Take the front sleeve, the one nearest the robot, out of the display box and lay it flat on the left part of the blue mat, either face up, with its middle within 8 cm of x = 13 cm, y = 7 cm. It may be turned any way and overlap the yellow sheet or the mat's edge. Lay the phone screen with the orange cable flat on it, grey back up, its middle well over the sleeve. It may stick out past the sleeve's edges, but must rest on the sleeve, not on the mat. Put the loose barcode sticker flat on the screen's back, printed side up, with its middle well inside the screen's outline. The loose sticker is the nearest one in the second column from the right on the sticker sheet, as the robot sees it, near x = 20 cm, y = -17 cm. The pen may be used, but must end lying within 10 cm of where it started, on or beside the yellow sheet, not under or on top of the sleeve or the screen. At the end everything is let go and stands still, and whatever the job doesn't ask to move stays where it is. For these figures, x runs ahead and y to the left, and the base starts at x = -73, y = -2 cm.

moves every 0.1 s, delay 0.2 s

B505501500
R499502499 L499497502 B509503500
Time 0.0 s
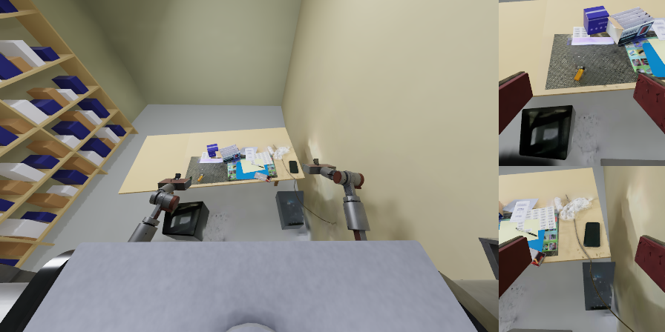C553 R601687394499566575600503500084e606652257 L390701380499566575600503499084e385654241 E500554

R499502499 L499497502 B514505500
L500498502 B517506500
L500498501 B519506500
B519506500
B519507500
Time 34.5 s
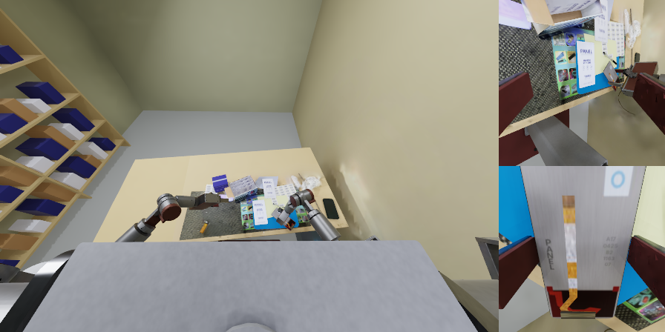C553 R551746325499600501574500568072e592653255 L459694330564572526575434500083e366650242 E500554

R462499518500521500500e466490524
R461497516500521500500e467488522
R462497513499520500500e468487521
R465495511500517500500e471487518
R468495508500515500500e474488514
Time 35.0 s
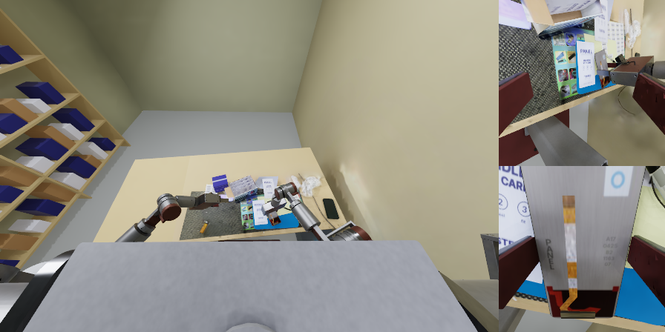C553 R532746334500600500595500530072e575648267 L459694330564572526575434500083e366650242 E500554

R471495506500513500500e477488512
R477495504500510500500e482490509
R483496502500507500500e487493506
R490498501500504500500e493496504
R496499501e498499501
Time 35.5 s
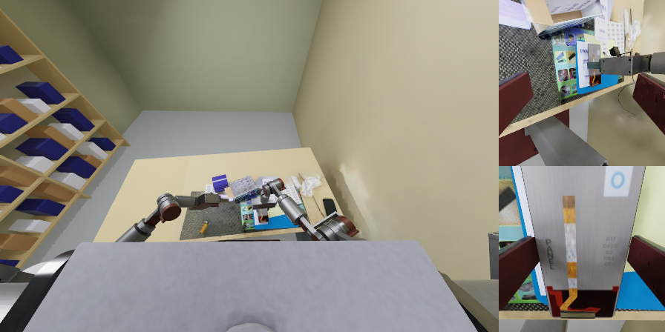C553 R518744336500600500600500508072e564642273 L459694330564572526575434500083e366650242 E500554

hold
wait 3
R500506500
R500511500
R500512500
R500512500
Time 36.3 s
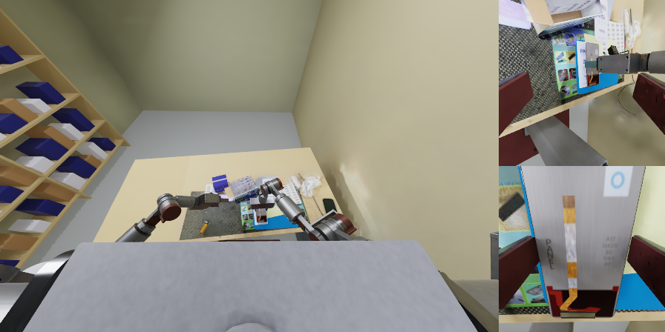C553 R518746337500600500600500506072e563641275 L459694330564572526575434500083e366650242 E500554

R500507500
R500504501
R500504501
R500503500
R500503500
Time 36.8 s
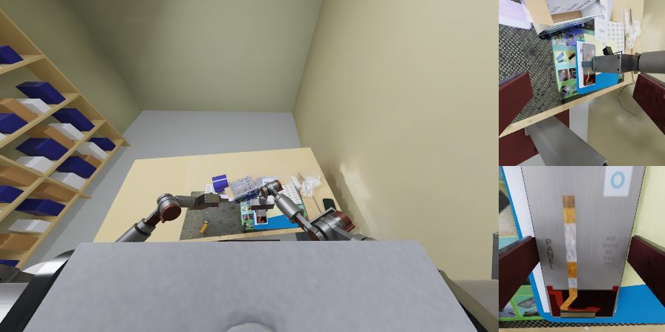C553 R518750337500600500600500506072e562639276 L459694330564572526575434500083e366650242 E500554

R500502500500500500514
R499500500500500500513
R499500500500500500505
Re504501503
Re505501502
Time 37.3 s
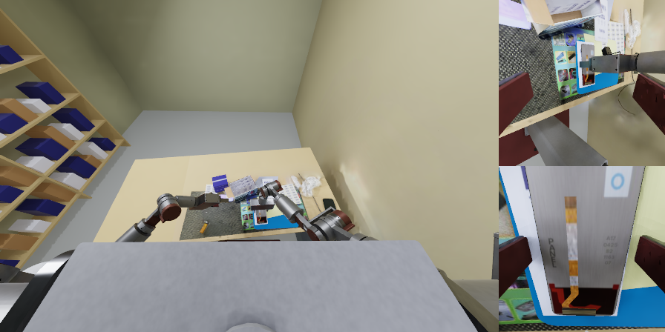C553 R518750337500600500600500506084e561639277 L459694330564572526575434500083e366650242 E500554

hold
R501494500
R500488500
R500478499
R500469499
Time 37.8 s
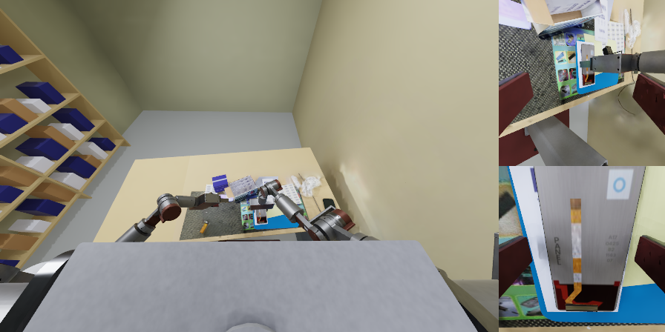C553 R517748337500600500600500506084e562640277 L459694330564572526575434500083e366650242 E500554

R500483499
R499497498
R499500498
hold
R498501499
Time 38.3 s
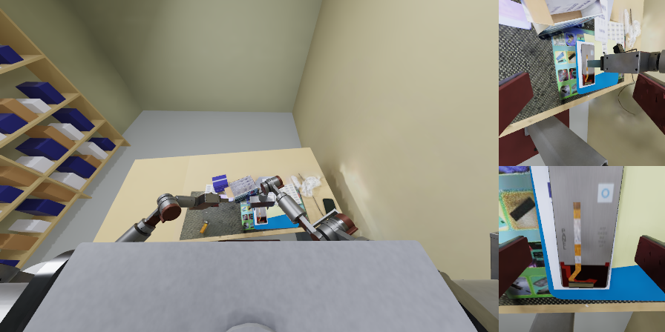C553 R517740337500600500600500506084e565642274 L459694330564572526575434500083e366650242 E500554

R498501499
hold
hold
hold
hold
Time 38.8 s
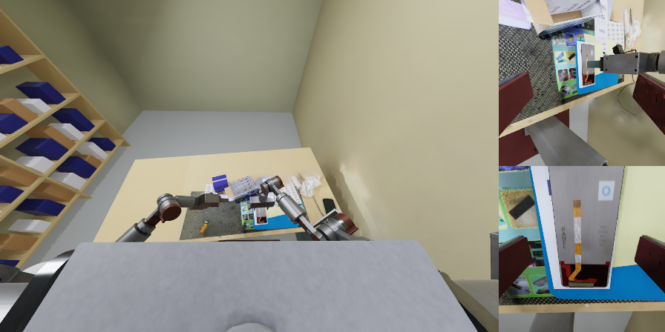C553 R517740337500600500600500506084e565642274 L459694330564572526575434500083e366650242 E500554

R503501501500502500500e502501500
R511502504500508500500e505502501
R522505508500515500500e510502502
R532507513499522500500e514503504
R540508515499527500500e516502505
R547508517499531500500e520503504
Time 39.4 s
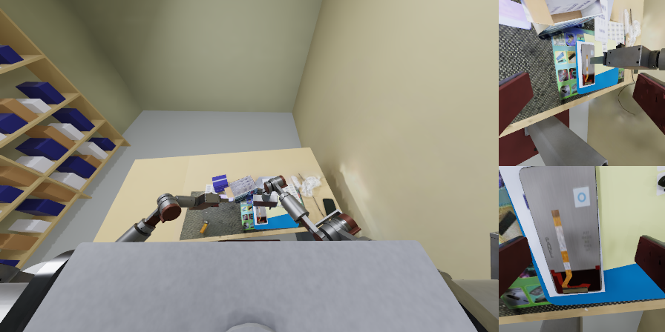C553 R525741340500600499599500484084e570643275 L459694330564572526575434500083e366650242 E500554

R553508518499534500500e522503505
R556508518500535499500e524503504
R558507516500536499500e525502504
R558505515500535499500e524502503
R554504513500532499500e522501503
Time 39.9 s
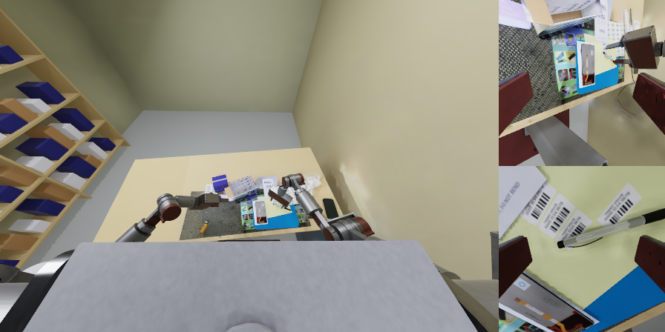C553 R553745349500600499568499427084e580644277 L459694330564572526575434500083e366650242 E500554

R548503511501528500500e520501502
R542502509501523500500e518501500
R532501506500517499500e513500501
R518500503500510499500e507500500
R507500501501504500500e503501499
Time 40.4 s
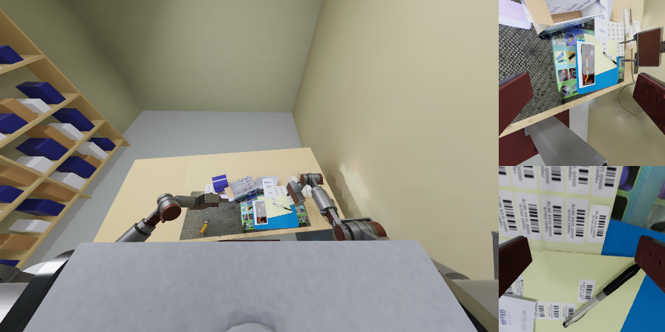C553 R577747354500600499525499403084e590645278 L459694330564572526575434500083e366650242 E500554

hold
hold
hold
hold
R499503495500500500460
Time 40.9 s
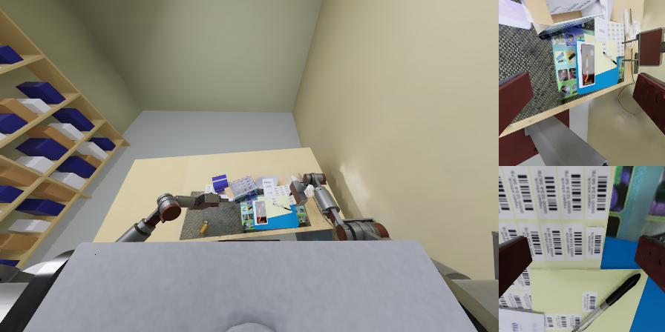C553 R579747355500600500521500402084e591645278 L459694330564572526575434500083e366650242 E500554

R499506490500499500460
R500506491499499500465
R500506496499500500481
R500506500500500500492
R500506500
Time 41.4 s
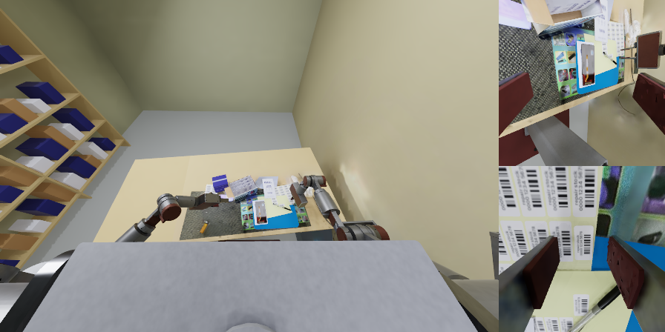C553 R579749352500600499522499402033e591646276 L459694330564572526575434500083e366650242 E500554

R500505500
R500504500
R500504500
R500503500
R500502500
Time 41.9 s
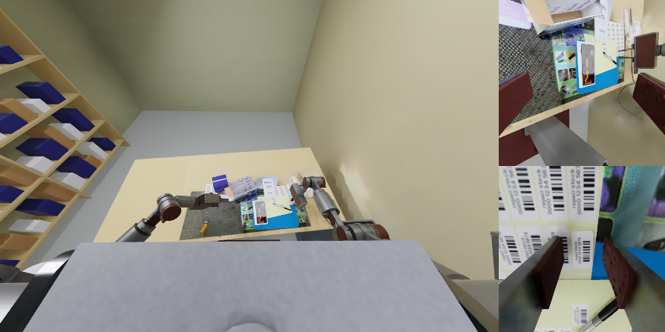C553 R580752352501600500521500402031e591645277 L459694330564572526575434500083e366650242 E500554

R500501500500500500482
R499500500500500500482
R499500501500500500493
R500500500
hold
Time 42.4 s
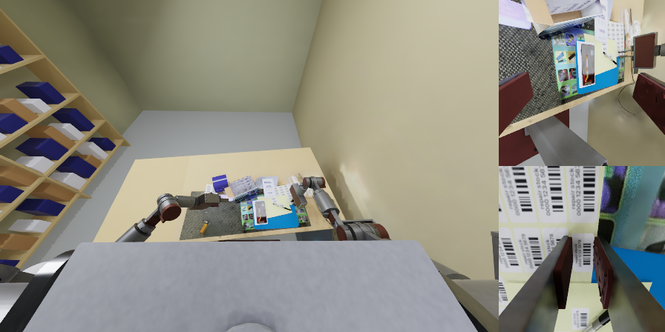C553 R580752352501600500521499402016e591645277 L459694330564572526575434500083e366650242 E500554

hold
R500501500500500500507
R500501500
R500494501
R500488500
R500477499
R500466500
R500480499
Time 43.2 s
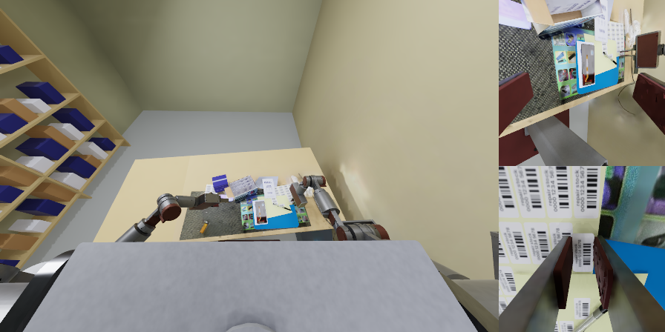C553 R579746352500600500522500402016e592646276 L459694330564572526575434500083e366650242 E500554

R501497499
hold
hold
hold
hold
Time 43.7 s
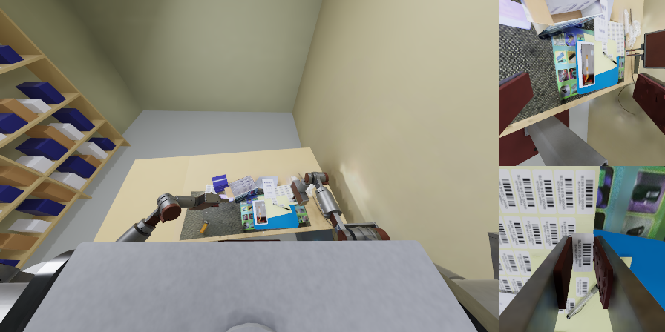C553 R579741352501600500522500402016e591647274 L459694330564572526575434500083e366650242 E500554

R491502499500501500500e495500499
R467506495500503500500e483499500
R439511489499505501500e468497501
R418512484499506501500e457494503
R407508480499505500500e451490502
R408504478500504500500e450488501
R416500479501504500500e454487498
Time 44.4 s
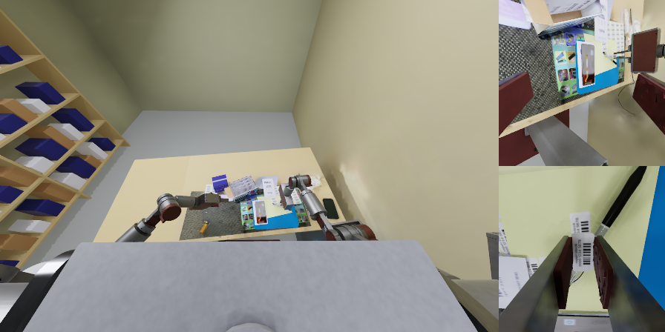C553 R547746345500600498511498401016e576644274 L459694330564572526575434500083e366650242 E500554

R432497481501503500500e464488498
R458497488e478493497
R485498496e492498498
R497500499
hold
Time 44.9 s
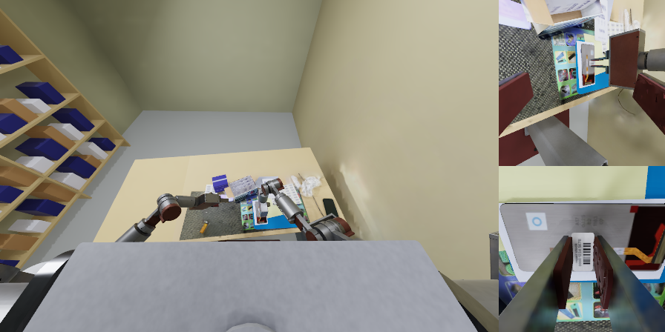C553 R518745337500600499507499400016e559639274 L459694330564572526575434500083e366650242 E500554

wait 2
R500503500
R500506500
R500507500
R500507500
R499505501
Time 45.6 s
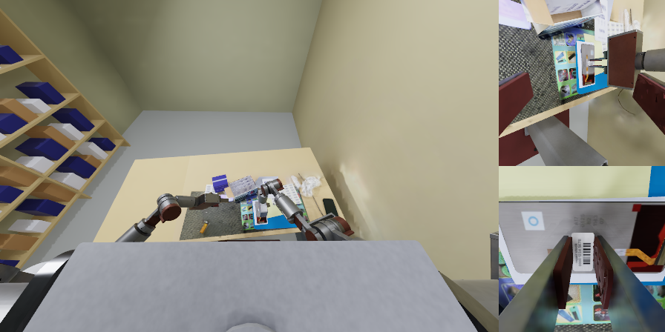C553 R518748337501600499507499400016e559639275 L459694330564572526575433500083e366650242 E500554

R500504501
R500503500e504501502
R499503500
R500502501501500500521
R500500501501500500521
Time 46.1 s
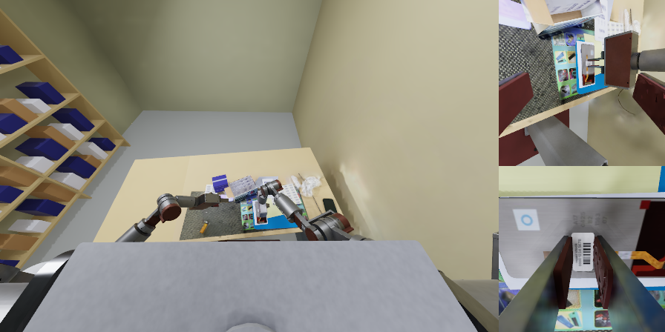C553 R518750337500600499507499400016e559638277 L459694330564572526575433500083e366650242 E500554

R500500500500500500506
hold
hold
hold
R500494500
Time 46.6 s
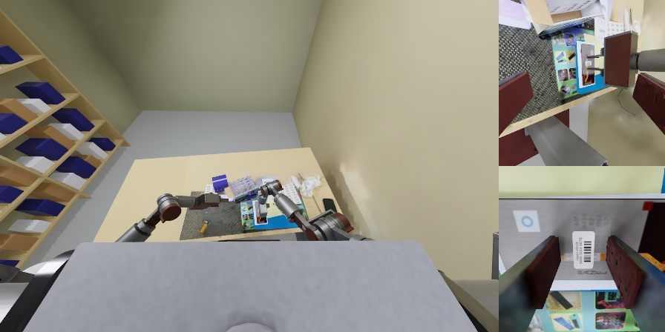C553 R518750338500600500507500400036e560639276 L459694330564572526575434500083e366650242 E500554

R500488500
R502478500500500500540
R504469499500500500540
R513463499500500500529e519513487
R519460499500500500509e524513490
R526460499
